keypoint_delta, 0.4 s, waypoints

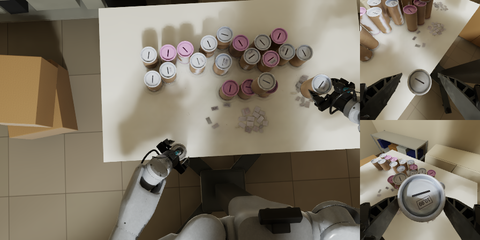R 493 1172 230, -39 71 59, 83 -1 56, 69. L -5 1335 -3, 38 86 34, 67 -1 -74, 82. Camera 1490, 0 100 9, 100 0 0

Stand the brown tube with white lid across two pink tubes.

R501500500508500507491500495 L492503495502500499494500504
